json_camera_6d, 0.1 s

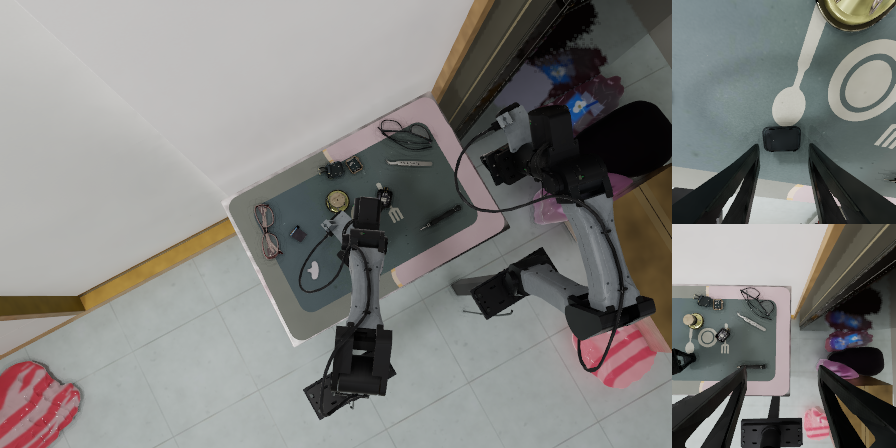R 331 -147 1067, -25 -28 93, 86 -50 8, 75. L 60 64 1267, 1 10 99, 70 -71 7, 51. Camera 1288, 0 -13 -99
{"right": {"position": [0.331, -0.147, 1.067], "rotation": [-0.440, -0.819, -0.369, 0.863, -0.499, 0.078], "gripper": 0.075}, "left": {"position": [0.060, 0.064, 1.267], "rotation": [-0.712, -0.698, 0.077, 0.702, -0.709, 0.070], "gripper": 0.051}}

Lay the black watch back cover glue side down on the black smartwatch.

{"right": {"position": [0.331, -0.147, 1.067], "rotation": [-0.440, -0.818, -0.370, 0.863, -0.499, 0.078], "gripper": 0.075}, "left": {"position": [0.055, 0.065, 1.278], "rotation": [-0.706, -0.705, 0.076, 0.709, -0.699, 0.094], "gripper": 0.052}}
